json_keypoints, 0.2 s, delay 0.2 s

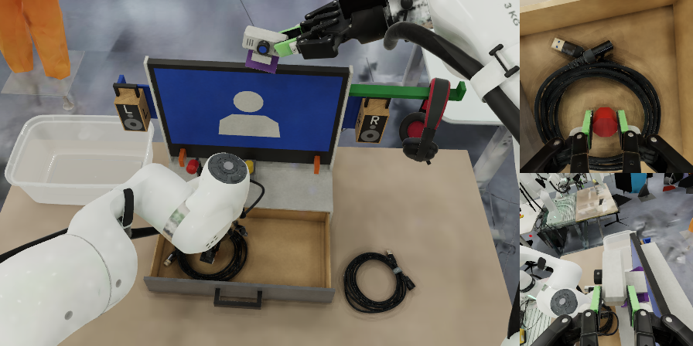R 630 -76 516, 7 90 -43, 98 -15 -16, 29. L 500 72 29, 4 18 -98, 98 -20 0, 28. Camera 24 -54 1009, 58 2 -82, 3 -100 0
{"right": {"points": [621.9, -183.6, 568.1, 606.3, -72.1, 520.1, 653.8, -79.4, 512.3]}, "left": {"points": [495.9, 50.8, 146.9, 523.9, 67.5, 28.9, 476.5, 77.1, 29.0]}}

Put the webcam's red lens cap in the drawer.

{"right": {"points": [662.4, -175.6, 554.1, 665.1, -68.5, 499.1, 685.0, -70.5, 499.9]}, "left": {"points": [496.0, 51.5, 146.8, 530.5, 65.7, 28.7, 470.0, 78.3, 28.7]}}
